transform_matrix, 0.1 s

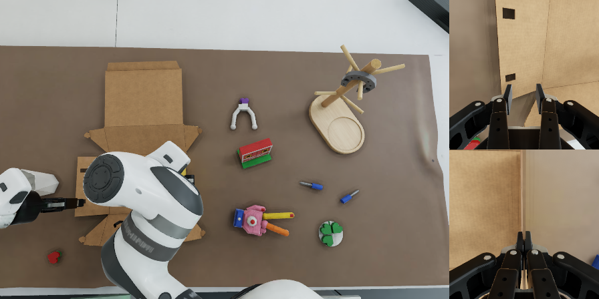R 470 116 87, 0 -13 -99, 5 -99 13, 4. L 407 410 78, -2 -29 -96, 7 -95 29, 36. Camera 462 0 751, 15 -2 -99, 1 -100 2
right matrix: 0.999 0.050 0.002 0.470 0.050 -0.990 -0.132 0.116 -0.005 0.132 -0.991 0.087; gripper: 0.004
left matrix: 0.997 0.074 -0.019 0.407 0.065 -0.954 -0.294 0.410 -0.040 0.292 -0.956 0.078; gripper: 0.036

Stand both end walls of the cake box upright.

right matrix: 0.998 0.061 0.005 0.468 0.061 -0.987 -0.147 0.100 -0.004 0.147 -0.989 0.084; gripper: 0.000
left matrix: 0.998 0.058 0.022 0.398 0.062 -0.914 -0.401 0.416 -0.003 0.401 -0.916 0.077
